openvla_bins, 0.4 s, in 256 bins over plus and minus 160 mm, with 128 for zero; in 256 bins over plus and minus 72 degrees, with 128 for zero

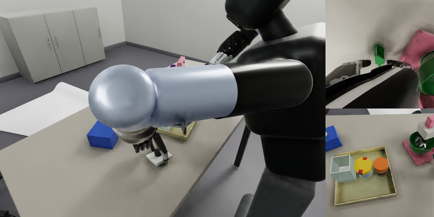R 193 -110 1008, -1 65 76, -100 4 -4, 32, tips 0 21 144, -8 71 133, -10 40 76, -28 43 76, -45 48 72. L -16 147 629, 36 80 48, -54 -24 81, 63, tips -21 -2 143, -11 73 131, 0 49 79, 16 48 69, 34 54 70. Camera 496, 0 -83 -56

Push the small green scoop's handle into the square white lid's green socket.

128 133 134 128 128 128 0 129 140 124 129 121 125 128 128 128 128 128 128 128 128 128 128 128 128 128 128 128 51 128 128 128 128 128 128 128 128 128 128 128 128 128 128 128
